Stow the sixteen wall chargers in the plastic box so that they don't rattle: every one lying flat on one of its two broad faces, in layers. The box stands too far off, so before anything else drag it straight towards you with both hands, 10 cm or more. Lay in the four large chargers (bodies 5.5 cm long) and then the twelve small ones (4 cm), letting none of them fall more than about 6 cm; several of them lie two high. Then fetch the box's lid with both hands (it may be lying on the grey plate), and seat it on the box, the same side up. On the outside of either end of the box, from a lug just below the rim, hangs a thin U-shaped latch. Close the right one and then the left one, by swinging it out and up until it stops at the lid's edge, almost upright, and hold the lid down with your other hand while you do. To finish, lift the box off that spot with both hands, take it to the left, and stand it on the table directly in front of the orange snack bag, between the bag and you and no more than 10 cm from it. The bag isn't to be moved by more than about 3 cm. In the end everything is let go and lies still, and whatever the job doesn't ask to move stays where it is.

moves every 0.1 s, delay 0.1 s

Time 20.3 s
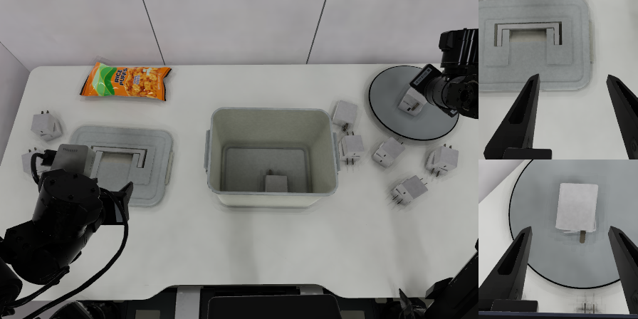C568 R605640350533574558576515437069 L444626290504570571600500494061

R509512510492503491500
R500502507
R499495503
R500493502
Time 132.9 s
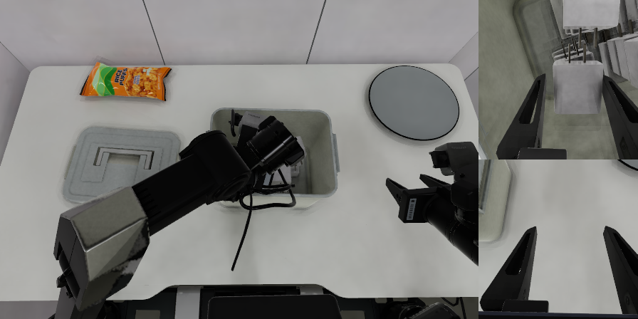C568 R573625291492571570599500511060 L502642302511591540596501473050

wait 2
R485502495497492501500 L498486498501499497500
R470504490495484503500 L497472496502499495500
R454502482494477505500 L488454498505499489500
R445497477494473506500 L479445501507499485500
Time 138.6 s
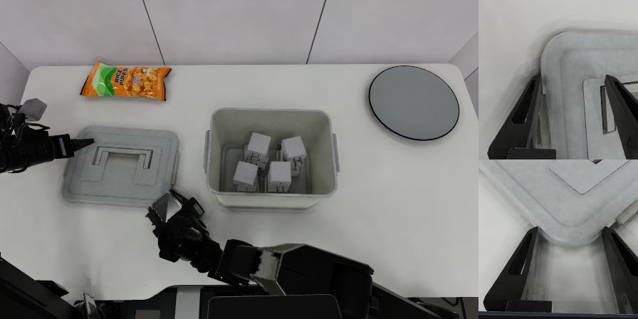C568 R455666292437542566572500569057 L405663328539572557591461488058

R497493502 L510496495
R498489502 L510494495498502498500
R497485502 L510492496498502497500
R497482502 L510489496499502497500
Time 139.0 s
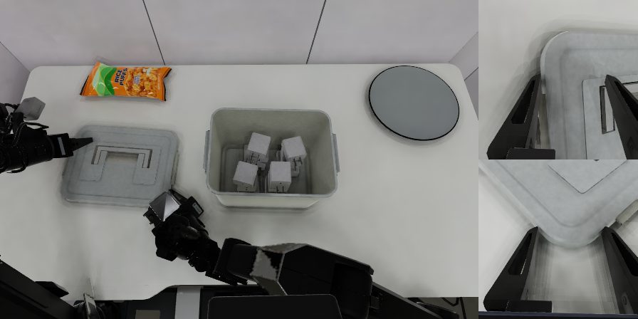C568 R455666292438544565572499569057 L405661328538572558592462488058

R496478503502500503500 L509488497
R496481502502500503500 L509492497
R496486502501500504500 L509496497
R496490502501500503500 L509499496499502498500
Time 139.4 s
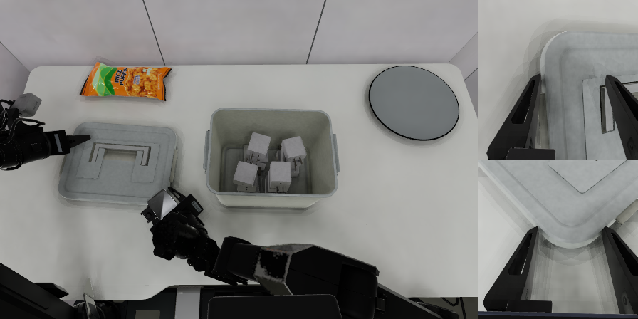C568 R455663292438544566572498569057 L405658328538572558592462488058

R496491502501500503500 L509499496499502498500
R496491501501500503500 L509499496498502498500
R496491501501500503500 L508500496498502498500
R496492501501500503500 L508501496498501498500
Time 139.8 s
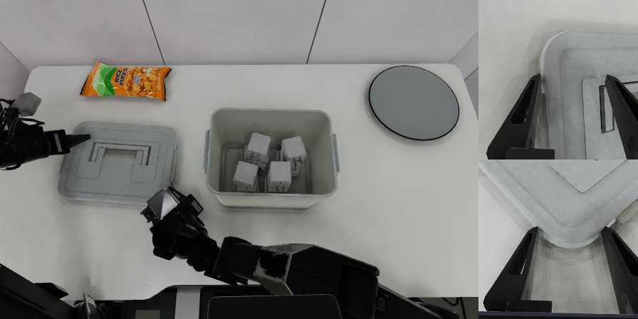C568 R455662292439544566572498569057 L406657328538572558592462488059

R496492501501500503500 L507502496
R496492501501500503500 L507502496
R496492501501500503500 L507502496498502498500
R496492501500500503500 L507502496499502498500
R496492501500500503500 L507502496
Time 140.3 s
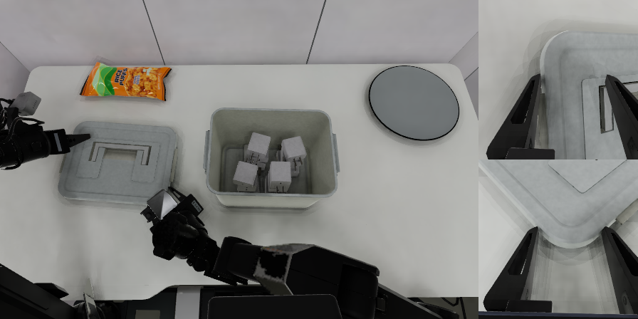C568 R455662292439544566573498569057 L406657328538572558592462488059

R496492501501500503500 L507502496498501498500
R496491501501499504500 L507502496498501498500
R496491501501500504500 L507502496498502498500
R496478501500500504500 L508489496498502498500
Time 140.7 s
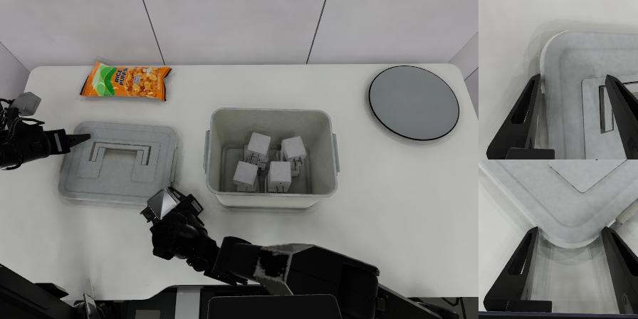C568 R455662292439544566573498569057 L406657328538572558592462488059

R497465500500500503500 L508476495498502498500
R499446498500500505500 L511461494498502498500
R501436496500500506500 L514452493
R507434493499500506500 L520450490499502499500
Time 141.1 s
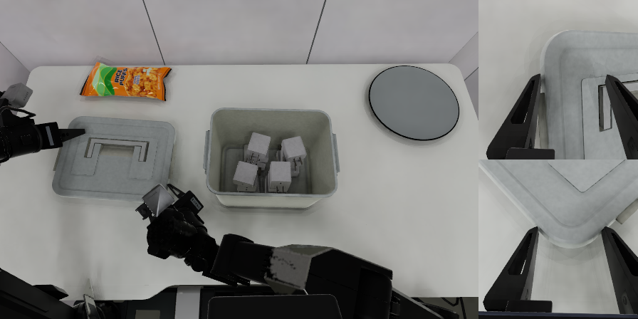C568 R456653291440546565573497569057 L407647327539573556591460489059

R511437491499500505500 L524451488498502499500
R520444489500500505500 L533456485
R526450488500500505500 L539460485499502499500
R536464489499499503500 L548468484
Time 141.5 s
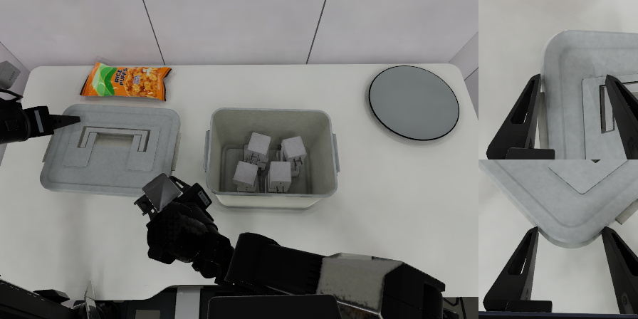C568 R464631288439545565573500568057 L415630324538575555591460491059

R542474491 L553472487500502499500
R547487495 L557479490501503499500
R548492498 L558483493502503499500
R549497501500498500500 L559487495503503499500
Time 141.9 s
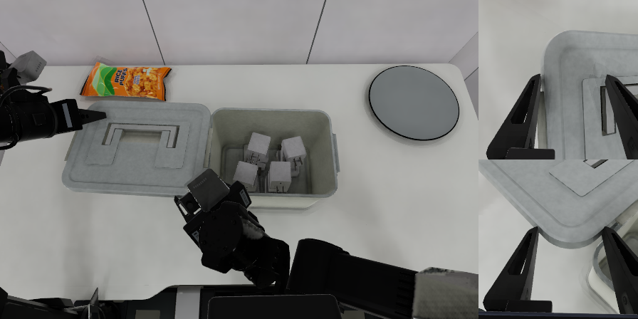C568 R481620286438544564573503569057 L432623321537576554591460495059

R550499502 L560490496503504499500
R551501502501499500500 L561491497503504498500
R550501502501499501500 L561492497503504498500
R550502502501499501500 L561494497503504498500
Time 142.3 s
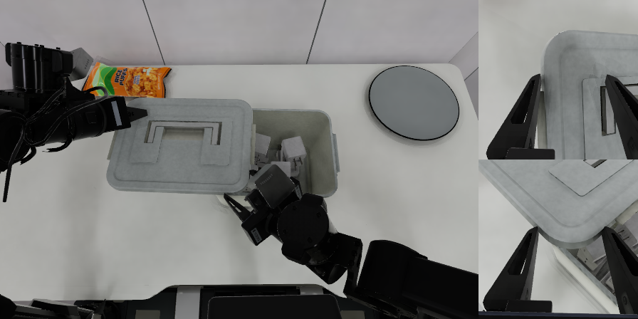C568 R502619287436544564571502570057 L452621321535575555592460496059

R551504501 L562495498503504498500
R551505500502499501500 L562497497503504498500
R551506500 L562499497503504498500
R547508500502500501500 L558502496503504499500
